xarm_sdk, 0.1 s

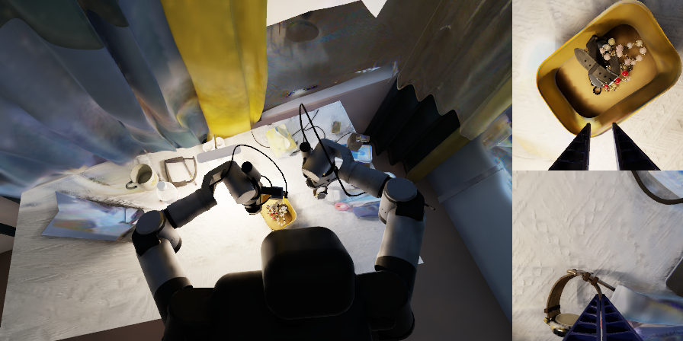R 423 -230 55, 6 -19 -98, 29 -94 20, 4. L 366 24 90, -1 -31 -95, -99 15 -4, 24. Camera 26 57 1308, 36 -2 -93, -9 -100 -1
right.set_servo_cartesian([422.9, -230.0, 55.2, 168.4, -0.1, 17.4])
right.set_gripper_position(31)
left.set_servo_cartesian([366.1, 24.1, 89.9, -177.3, -17.9, -99.7])
left.set_gripper_position(198)

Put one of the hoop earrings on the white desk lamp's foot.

right.set_servo_cartesian([422.6, -230.0, 54.8, 168.4, -0.1, 17.4])
right.set_gripper_position(0)
left.set_servo_cartesian([373.1, 11.3, 82.8, -179.4, -14.4, -106.5])
left.set_gripper_position(158)
